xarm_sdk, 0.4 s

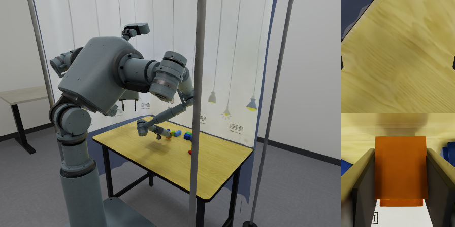R 460 20 36, 81 0 -58, 0 100 0, 30. L 448 423 145, -1 1 -100, 68 -74 -1, 88. Camera -547 -847 686, 72 60 -34, 64 -77 0
right.set_servo_cartesian([460.4, 20.4, 36.3, 179.9, 54.5, -179.9])
right.set_gripper_position(290)
left.set_servo_cartesian([447.9, 423.4, 145.2, -179.3, -0.2, 42.5])
left.set_gripper_position(850)

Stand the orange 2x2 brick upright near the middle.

right.set_servo_cartesian([461.9, 17.8, 22.3, 180.8, 54.5, -179.7])
right.set_gripper_position(240)
left.set_servo_cartesian([448.7, 420.8, 145.2, -179.3, -0.2, 42.4])
left.set_gripper_position(840)
